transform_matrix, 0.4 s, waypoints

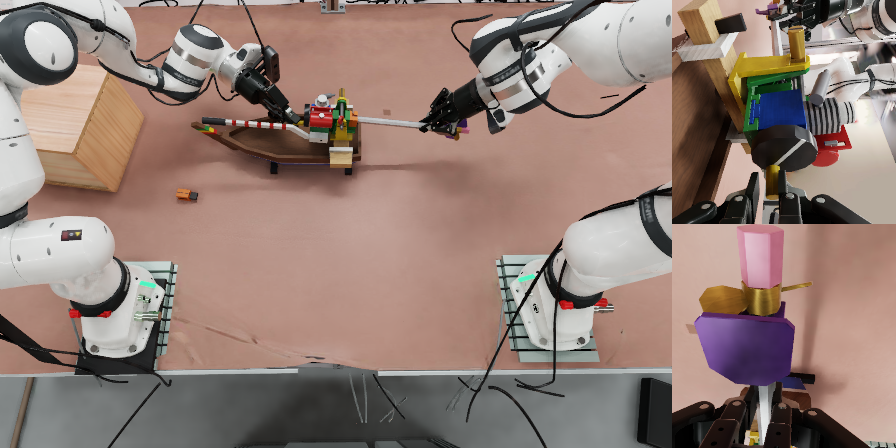R 404 -234 138, 4 62 -78, -100 3 -3, 17. L 407 102 163, -64 -75 -16, -14 -10 99, 20. Camera -225 8 1027, 37 -1 -93, -2 -100 0
right matrix: -0.011 -0.999 0.041 0.404 -0.780 0.034 0.624 -0.234 -0.625 -0.025 -0.780 0.138; gripper: 0.017
left matrix: 0.755 -0.136 -0.642 0.407 -0.655 -0.098 -0.750 0.102 0.039 0.986 -0.163 0.163; gripper: 0.020

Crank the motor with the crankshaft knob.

right matrix: -0.009 -0.999 0.041 0.404 -0.780 0.033 0.625 -0.234 -0.626 -0.026 -0.780 0.138; gripper: 0.000
left matrix: 0.753 -0.136 -0.644 0.405 -0.658 -0.104 -0.746 0.101 0.034 0.985 -0.168 0.165; gripper: 0.000
